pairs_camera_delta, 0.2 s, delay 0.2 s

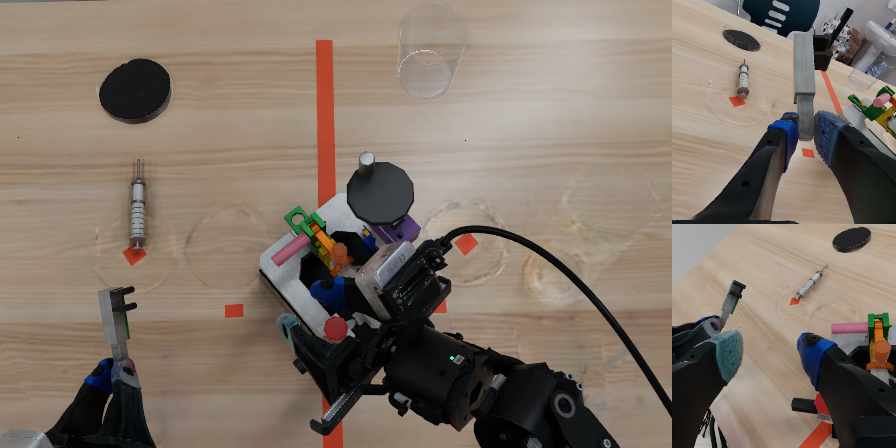R -27 66 616, -80 -33 51, 60 -55 58, 36. L -195 125 691, 11 -92 38, 90 -7 -44, 10. Camera 816, 0 -30 -95

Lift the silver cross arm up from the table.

R: position x=-54 y=-4 z=-6 rotation rx=-6.0 ry=-0.6 rz=+2.2 grip=-1 | L: position x=+17 y=-17 z=-23 rotation rx=+7.8 ry=+6.2 rz=-2.0 grip=-10
